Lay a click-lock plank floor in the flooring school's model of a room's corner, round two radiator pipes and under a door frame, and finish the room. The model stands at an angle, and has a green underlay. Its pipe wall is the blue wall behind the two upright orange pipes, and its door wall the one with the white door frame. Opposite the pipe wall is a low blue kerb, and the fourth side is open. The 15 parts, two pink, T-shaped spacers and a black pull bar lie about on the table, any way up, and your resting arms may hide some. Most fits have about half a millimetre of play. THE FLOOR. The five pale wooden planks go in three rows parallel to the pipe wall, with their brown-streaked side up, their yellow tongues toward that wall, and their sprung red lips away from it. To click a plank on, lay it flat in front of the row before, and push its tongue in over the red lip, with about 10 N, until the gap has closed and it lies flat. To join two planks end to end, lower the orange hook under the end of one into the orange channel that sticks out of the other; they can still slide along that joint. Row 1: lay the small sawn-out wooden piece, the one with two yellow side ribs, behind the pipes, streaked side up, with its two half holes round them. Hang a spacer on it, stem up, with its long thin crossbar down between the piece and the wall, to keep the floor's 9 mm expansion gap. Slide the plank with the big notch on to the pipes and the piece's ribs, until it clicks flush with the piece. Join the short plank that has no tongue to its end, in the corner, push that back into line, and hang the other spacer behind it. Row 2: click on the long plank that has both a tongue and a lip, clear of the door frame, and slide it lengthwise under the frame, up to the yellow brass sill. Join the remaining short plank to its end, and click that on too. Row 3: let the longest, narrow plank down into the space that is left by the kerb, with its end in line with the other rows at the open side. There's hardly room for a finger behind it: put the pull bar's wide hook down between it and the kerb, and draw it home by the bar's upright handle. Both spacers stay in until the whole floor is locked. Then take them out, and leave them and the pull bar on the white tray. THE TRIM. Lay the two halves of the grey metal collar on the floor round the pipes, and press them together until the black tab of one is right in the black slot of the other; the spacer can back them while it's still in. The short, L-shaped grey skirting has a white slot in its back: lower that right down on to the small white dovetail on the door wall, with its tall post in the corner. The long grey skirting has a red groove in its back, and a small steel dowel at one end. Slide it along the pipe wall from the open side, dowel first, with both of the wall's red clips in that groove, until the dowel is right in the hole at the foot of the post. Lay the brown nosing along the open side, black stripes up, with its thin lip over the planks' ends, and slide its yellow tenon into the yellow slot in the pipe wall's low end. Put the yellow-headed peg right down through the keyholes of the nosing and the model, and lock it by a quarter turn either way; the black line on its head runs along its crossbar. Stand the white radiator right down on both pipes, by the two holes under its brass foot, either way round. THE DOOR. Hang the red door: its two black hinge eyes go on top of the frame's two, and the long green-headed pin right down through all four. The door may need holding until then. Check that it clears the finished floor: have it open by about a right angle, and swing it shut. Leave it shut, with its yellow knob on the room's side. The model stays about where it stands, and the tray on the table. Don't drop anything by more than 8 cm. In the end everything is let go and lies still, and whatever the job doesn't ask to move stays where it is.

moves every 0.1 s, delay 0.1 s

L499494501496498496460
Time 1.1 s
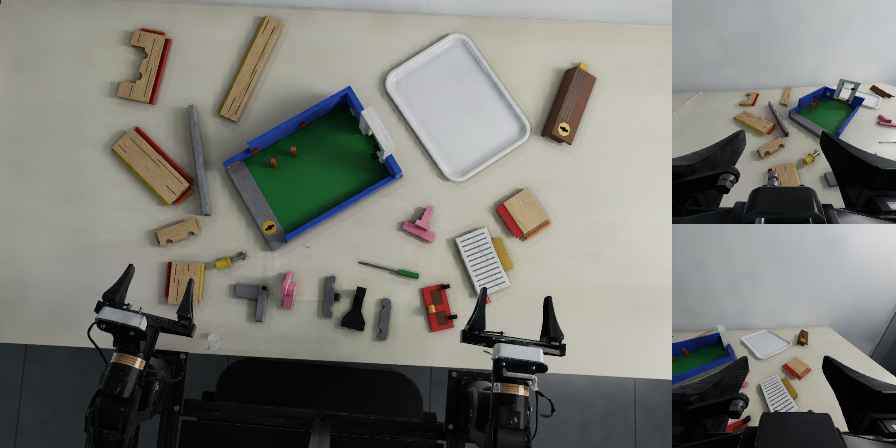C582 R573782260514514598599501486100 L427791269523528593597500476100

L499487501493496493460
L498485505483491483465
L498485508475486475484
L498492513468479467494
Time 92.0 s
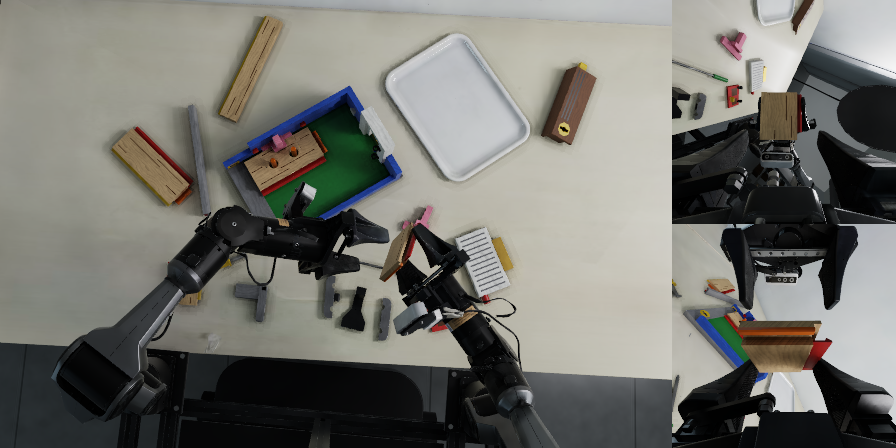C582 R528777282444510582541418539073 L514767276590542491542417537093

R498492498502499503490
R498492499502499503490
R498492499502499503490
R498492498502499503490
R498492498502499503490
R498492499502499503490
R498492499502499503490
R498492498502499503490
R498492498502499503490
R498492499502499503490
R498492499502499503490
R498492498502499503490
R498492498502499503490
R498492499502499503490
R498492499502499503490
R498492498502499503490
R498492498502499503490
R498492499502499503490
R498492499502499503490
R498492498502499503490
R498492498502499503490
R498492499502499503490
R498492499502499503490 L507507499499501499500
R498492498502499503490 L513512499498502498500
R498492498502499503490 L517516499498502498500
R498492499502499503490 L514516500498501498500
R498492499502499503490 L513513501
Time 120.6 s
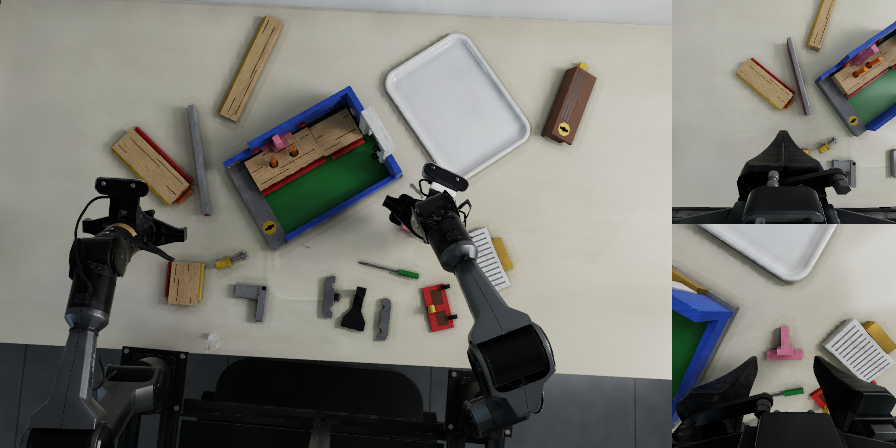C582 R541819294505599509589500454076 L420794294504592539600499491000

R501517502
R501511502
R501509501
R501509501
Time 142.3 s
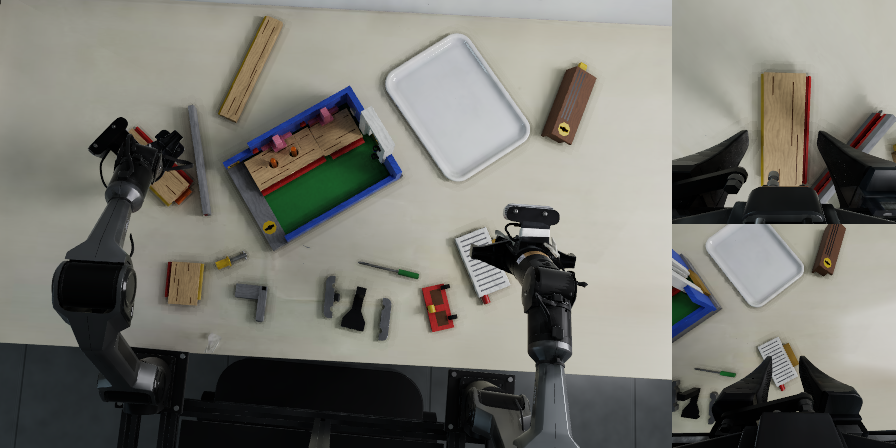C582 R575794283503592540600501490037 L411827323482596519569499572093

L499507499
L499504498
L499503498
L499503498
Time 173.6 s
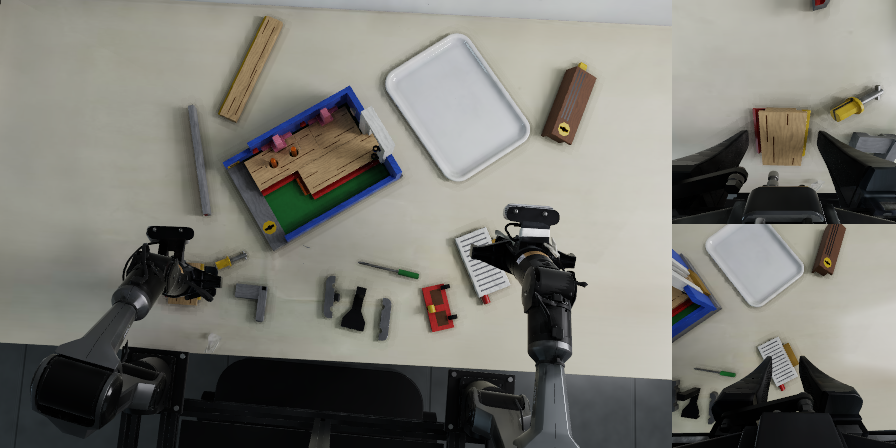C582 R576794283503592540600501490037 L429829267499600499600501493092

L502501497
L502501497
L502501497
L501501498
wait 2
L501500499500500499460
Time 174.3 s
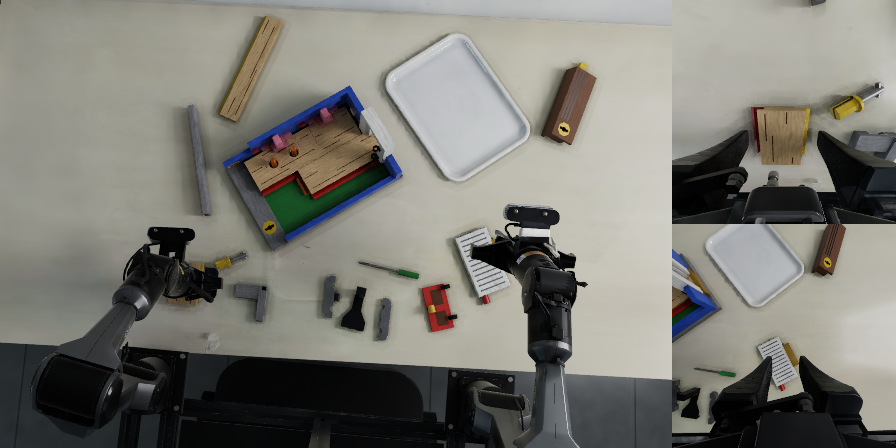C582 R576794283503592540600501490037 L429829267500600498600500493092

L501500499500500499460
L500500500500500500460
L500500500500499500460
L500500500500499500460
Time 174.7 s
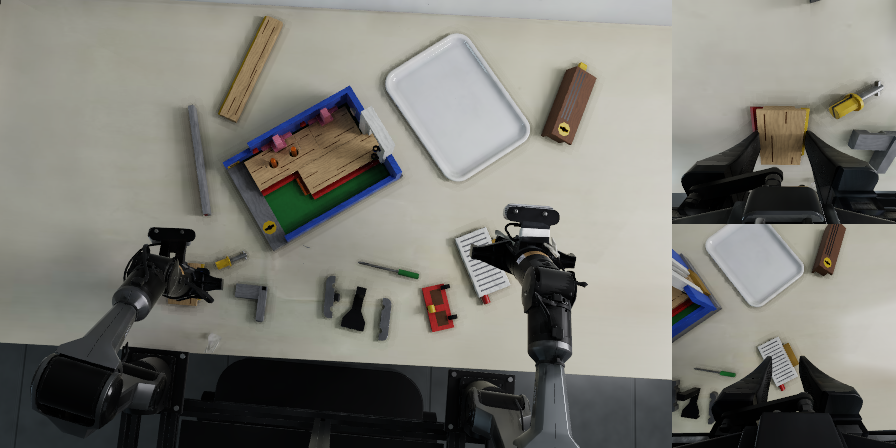C582 R576794283503592540600501490037 L429829267500600498600500493059

L500499501501500500460
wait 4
L499490500
L498481500500499500490
L499473504500491500490
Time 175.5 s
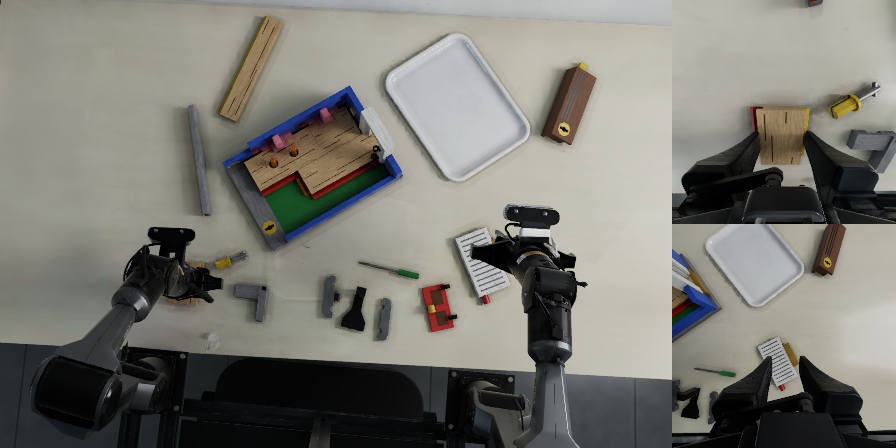C582 R576794283503592540600501490037 L429828267500600499600500493059

L499470508499482500490
L500473517500464500490
L499479523500450500490
L499485527500440500490
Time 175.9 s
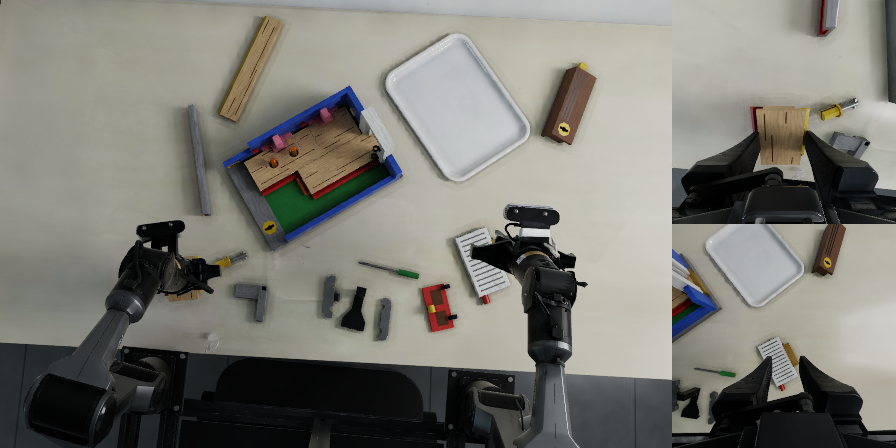C582 R576794283503592540600501490037 L430819271501600499597499525059

L498491528500436500490
L498497527499435499490
L497500527499436499490
L497503526499441499490
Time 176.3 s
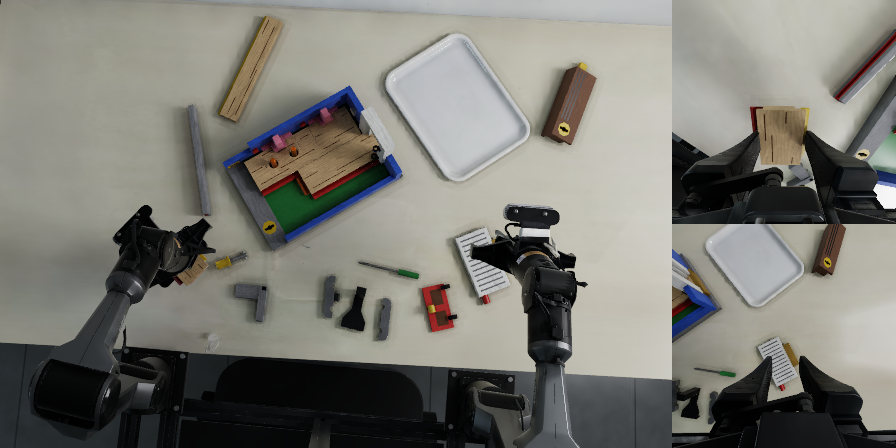C582 R576794283503592540600501490037 L430818279502600500557499582059

L497505525500446499490
L498507521500456499490
L498508519501463499490
L498509515501474500490
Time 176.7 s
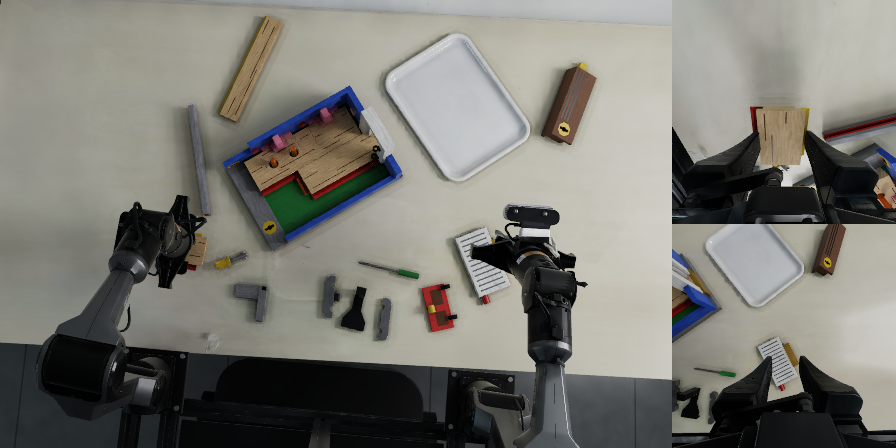C582 R576794283503592540600501490037 L430822284502600499507501600059

L498509512501482500490
L499505509501490500490
L499501508501495500490
L499499506501497500490
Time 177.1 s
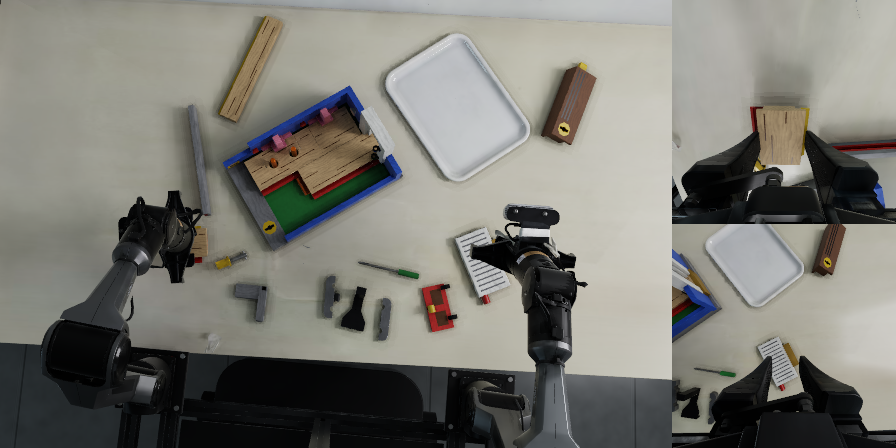C582 R576794283503592540600501490037 L430824286501600499493501600059

L499498506
L499498505
L498498505
L498498505
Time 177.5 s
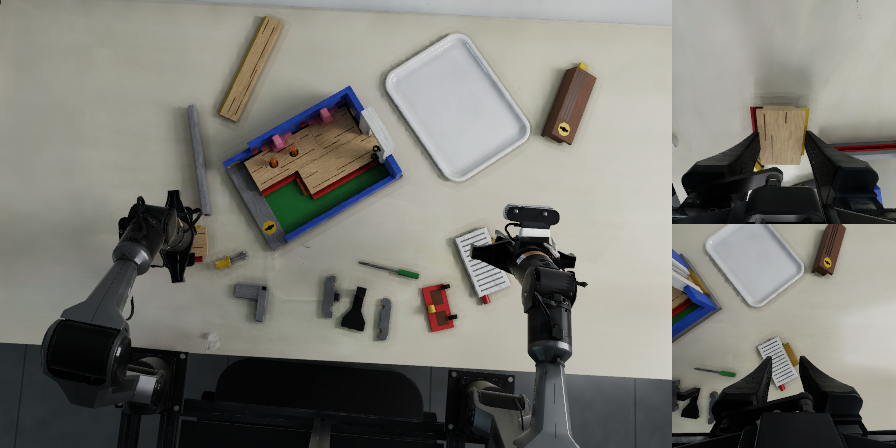C582 R576794283503592540600501490037 L430824286502600500492501600059

L499498505
L499498505
L499498505
L499498505
L499498505
L499498504
L499499502
hold
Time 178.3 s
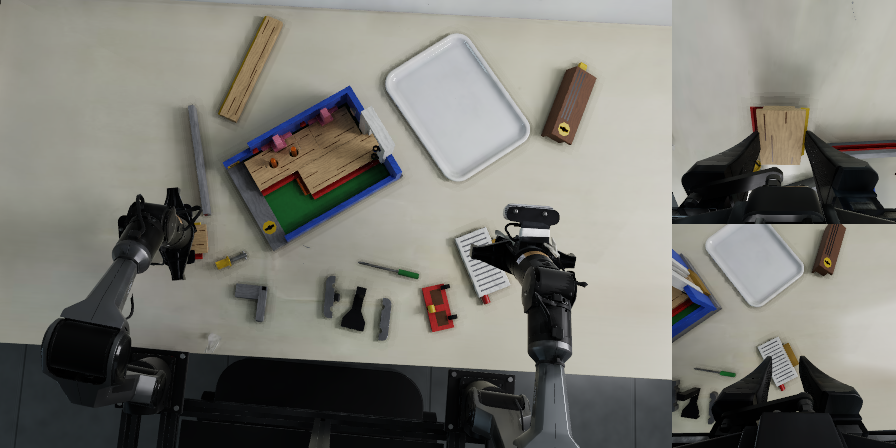C582 R576794283503592540600501490037 L430824288502600501491500600059

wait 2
L499505501
L499510501
L500514500
L500516499500501499490
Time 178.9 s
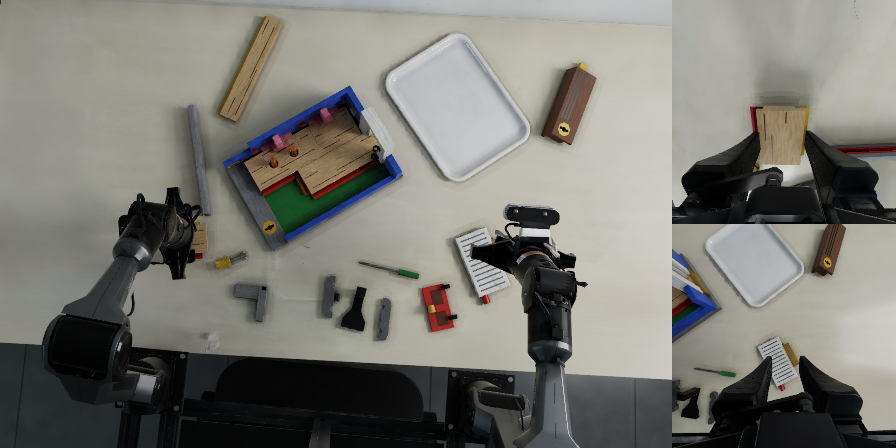C582 R576794283503592540600501490037 L430826288502600500491500600059

L499512497
L499507495
L500503495
L501503495
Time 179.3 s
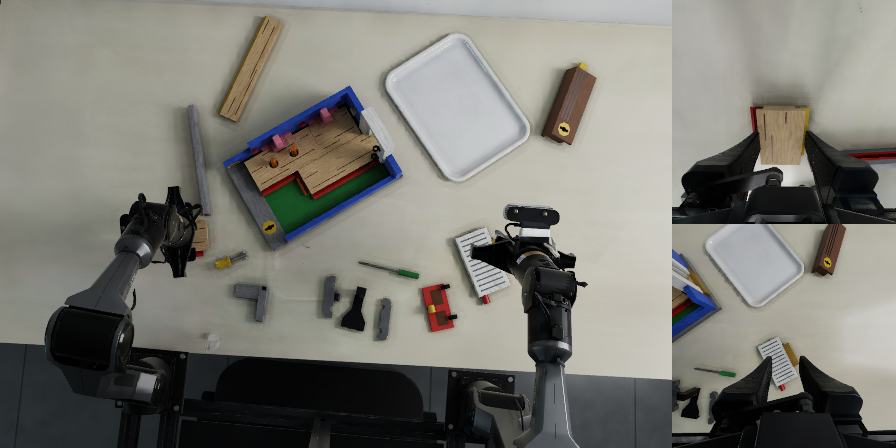C582 R576794283503592540600501490037 L429828289502600501491499600059

L501503494
L501503494
L501502494
L501502494
L500502495
L500502496
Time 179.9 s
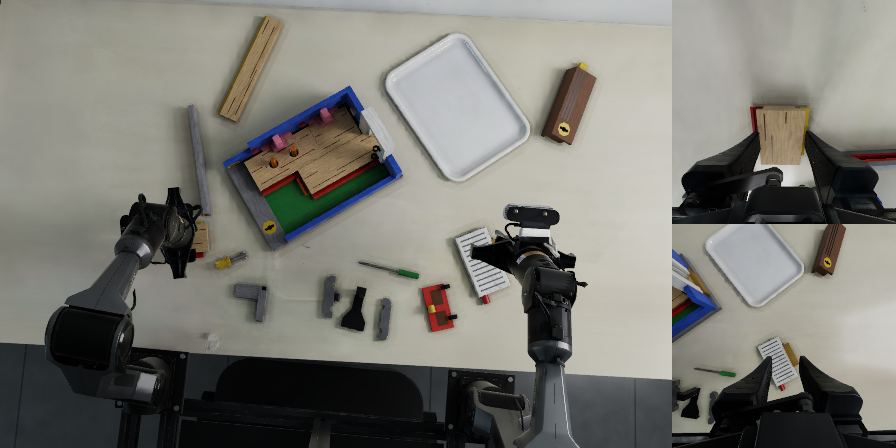C582 R576794283503592540600501490037 L429829289502600501491499600059

L500501496
L500501497
L500501497
L500501497
L500501497
L501501497
L500501497
L500501497
L500501498
hold
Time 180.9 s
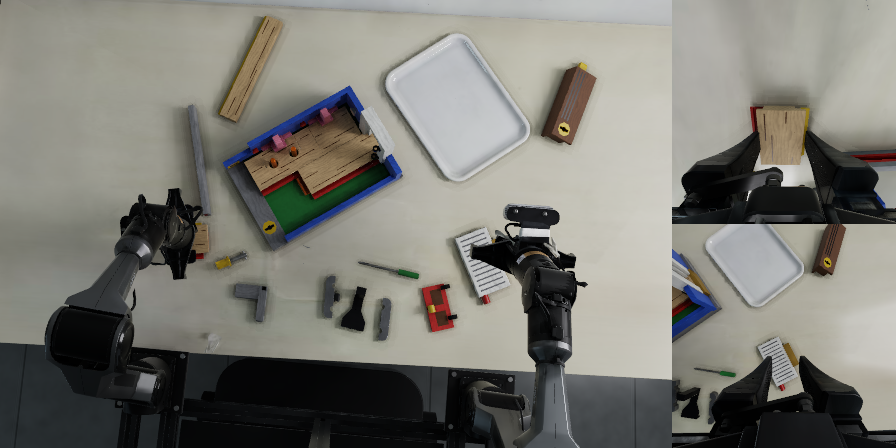C582 R576794283503592540600501490037 L429829288502600500491500600059

hold
hold
L500500499500500500535
L500500499500500500535
L500500500500500500528
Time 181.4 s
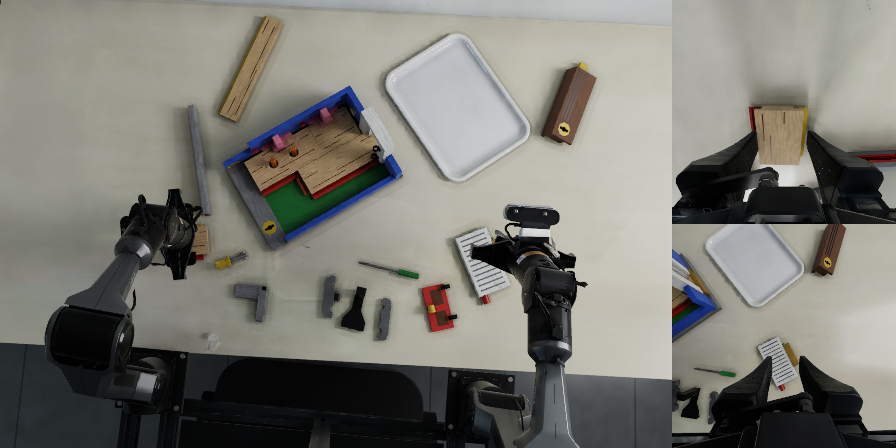C582 R576794283503592540600501490037 L429829288502600500491500600085

L500500499500500500508
L500490499
L500481499
L500474500500504500500
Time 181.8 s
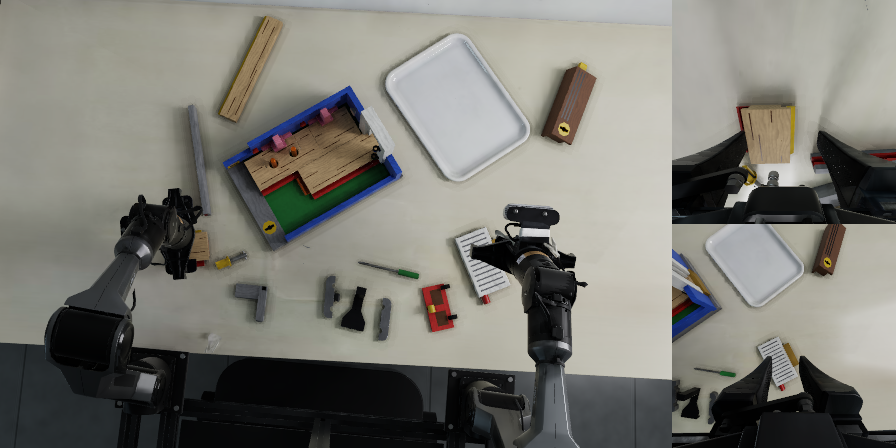C582 R576794283503592540600501490037 L429828288502600501491500600092

L499469501500507500500
L499476501501524500500
L499484501501539499500
L500490501502553499500
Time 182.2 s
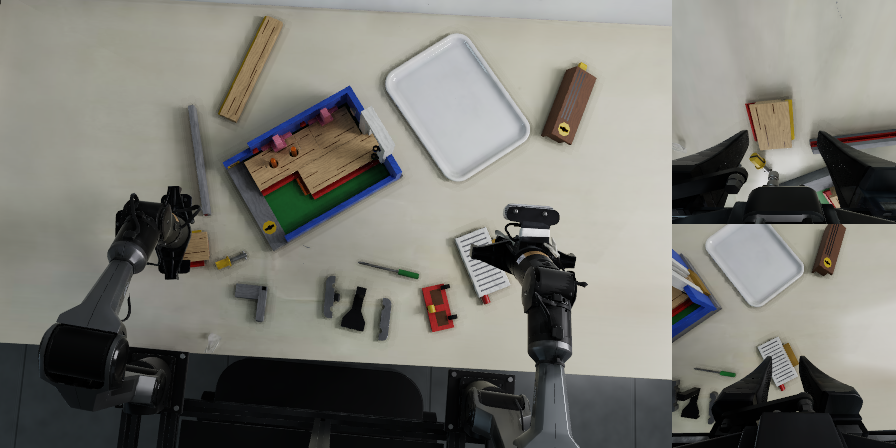C582 R576794283503592540600501490037 L429821287503600500512500599092

L500492501503561499500
L500492501504565498500
L500492502504566498500
L500493501504567498500
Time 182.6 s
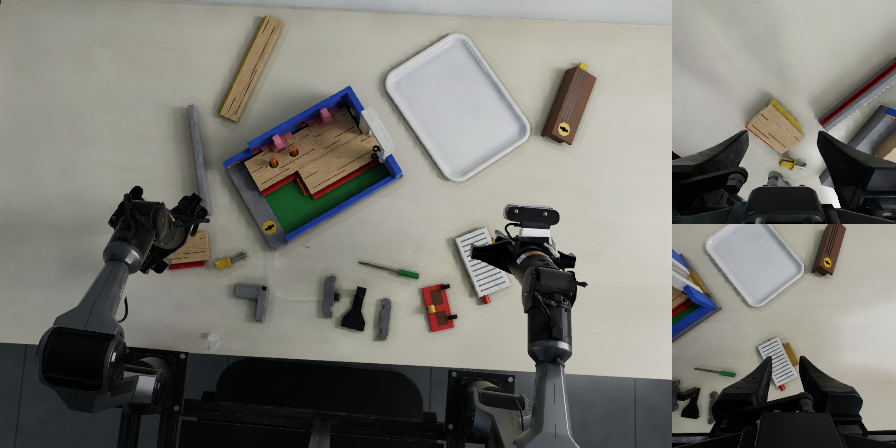C582 R576794283503592540600501490037 L429820287506600499574497567092

L500493502505567498500
L500492503506566498500
L500492503507566498500
L500492503508566498500
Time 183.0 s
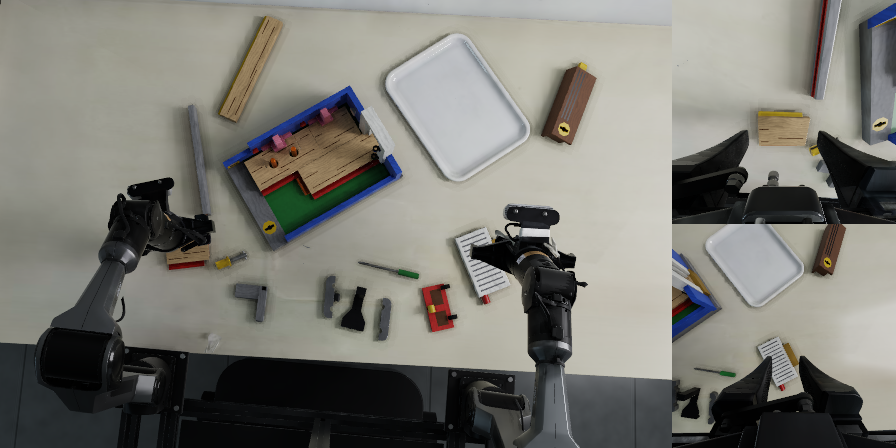C582 R576794283503592540600501490037 L428820287507600498599493507092

L500493504508567498500
L500494503508566498500
L501494503508564498500
L501495503508558499500
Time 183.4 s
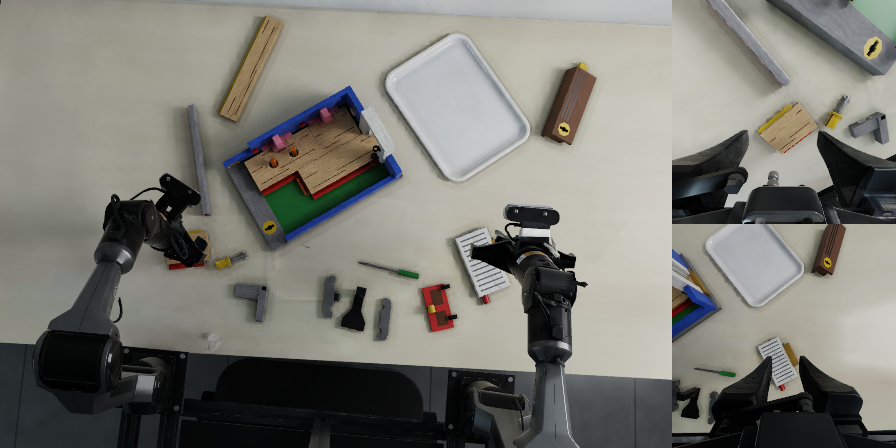C582 R576794283503592540600501490037 L428819287510600499577492437092

L501495503508553499500
L501495503507543499500
L500496503507536499500
L501497503505526499500
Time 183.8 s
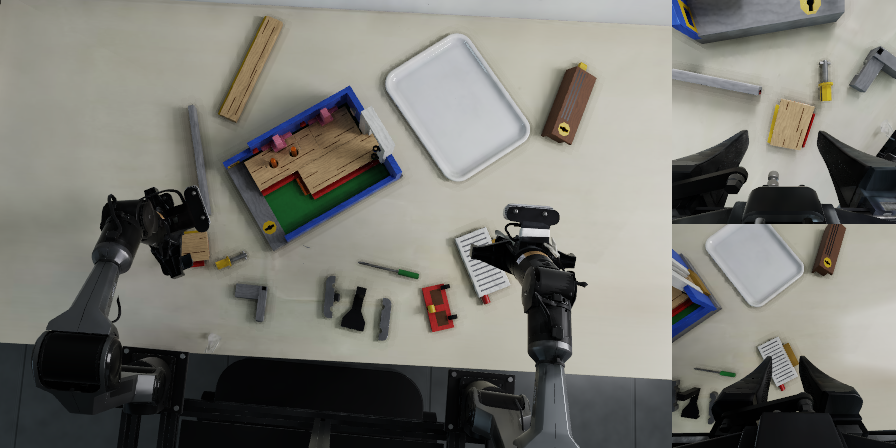C582 R576794283503592540600501490037 L428819287511599499524496403092

L501498502504518499500
L501498501503510499500
L501498501502504500500
L500498501
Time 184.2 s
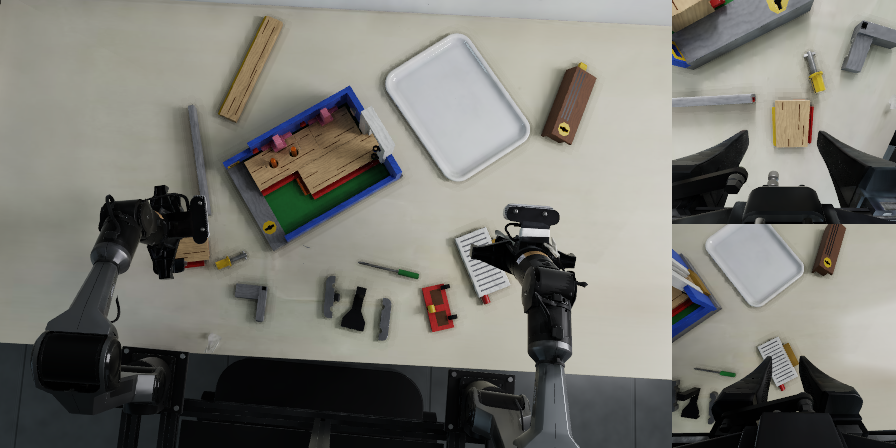C582 R576794283503592540600501490037 L428819288512599499509498400092

L500497501
L500497501
L501497501
L501498501
L500498501
L500497501
L500497501
L501498501
L501498501
L500497501
L500495496
L501492491501498500500
L502496490
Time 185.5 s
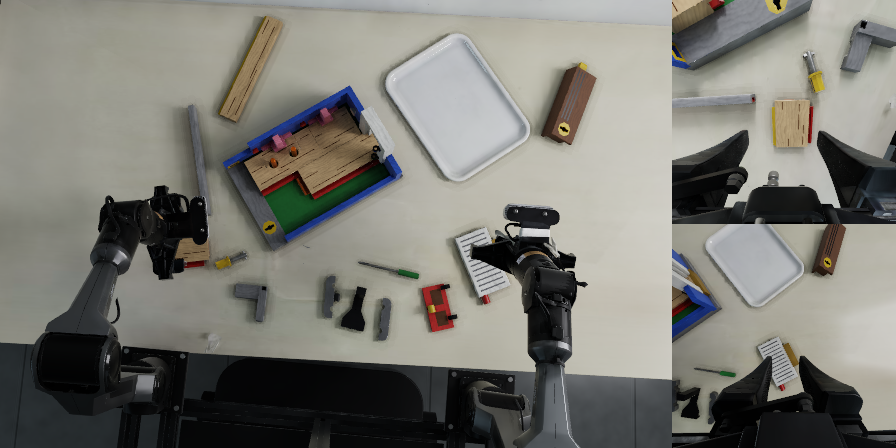C582 R576794283503592540600501490037 L428819287512599500509499400092

L502501492501497500500
L501502495
L501500498
L502498501
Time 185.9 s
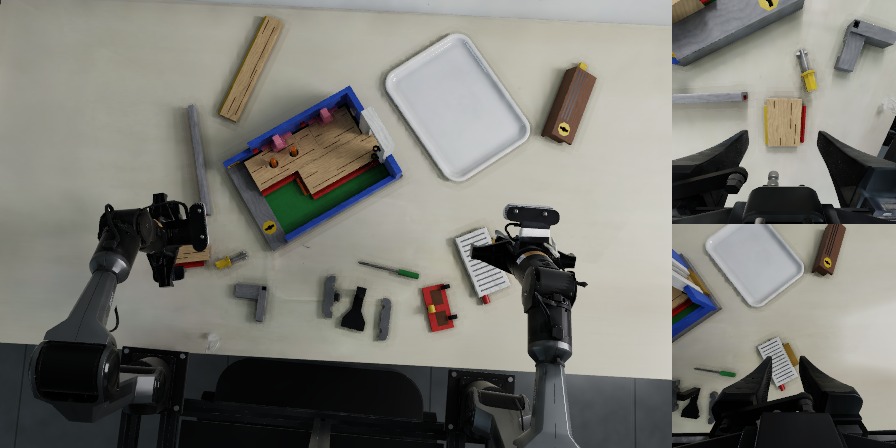C582 R576794283503592540600501490037 L428819284512599500511498401092

L502497501
L502497501
L502497501
L502497501
L502497501
L502498500
hold
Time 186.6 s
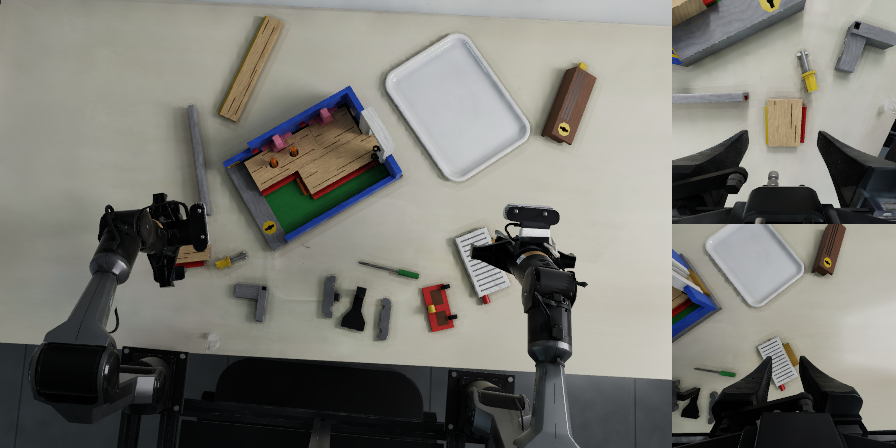C582 R576794283503592540600501490037 L428819284512599501511499401092

hold
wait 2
L500508500
L500514501
L501518501
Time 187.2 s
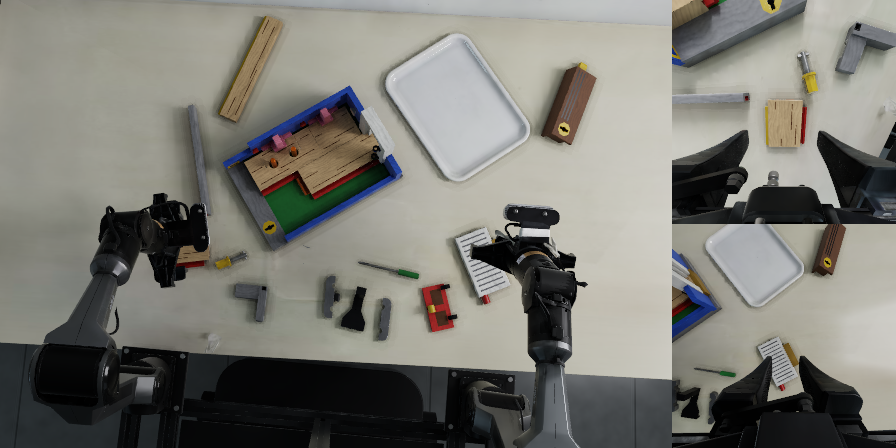C582 R576794283503592540600501490037 L428820285512599502512501401092

L501518500
L501513499
L501511499
L501511499
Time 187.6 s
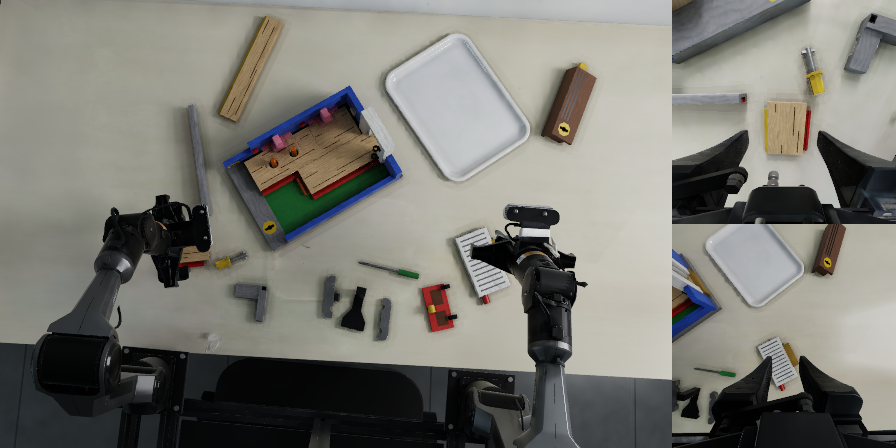C582 R576794283503592540600501490037 L428824285512599503513501401092

L501512499
L500512499
L500512499
L500510499
